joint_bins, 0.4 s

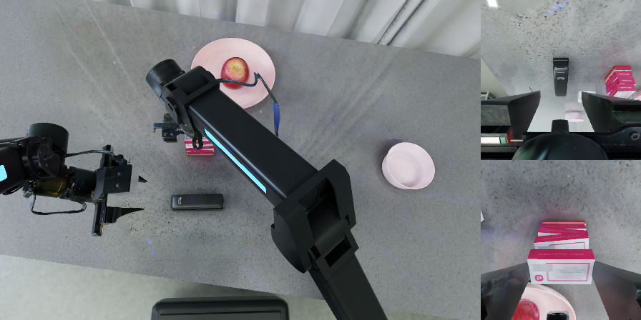R joints 38 147 129 -63 9 37, 425 63 94, 20 -1 -98, -2 100 -1, 65. L joints 8 108 53 -41 44 101, 285 178 102, 2 -70 -72, 100 3 0, 56. Camera 150 7 715, 33 -6 -94, 0 -100 6

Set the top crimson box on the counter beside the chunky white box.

128 128 128 128 128 128 187 128 128 128 128 128 128 169
